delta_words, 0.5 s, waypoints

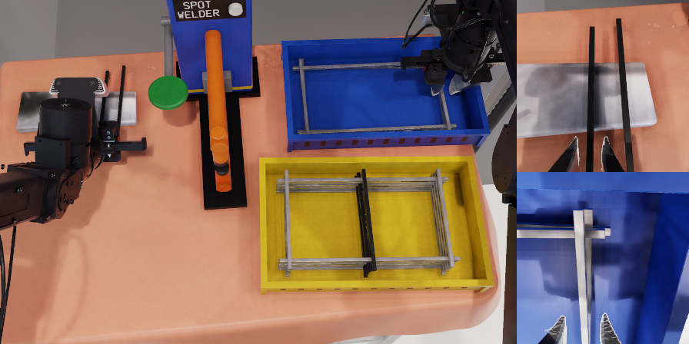R 296 831 521, -1 100 -2, 100 1 6, 22. L -239 841 451, 1 70 71, 100 -1 0, 16. Camera 868, 0 91 41, 100 -1 0

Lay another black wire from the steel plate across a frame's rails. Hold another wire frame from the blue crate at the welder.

R down 6 away 1 tipaway 0 close 22 L down 10 near 1 cw 1 close 16
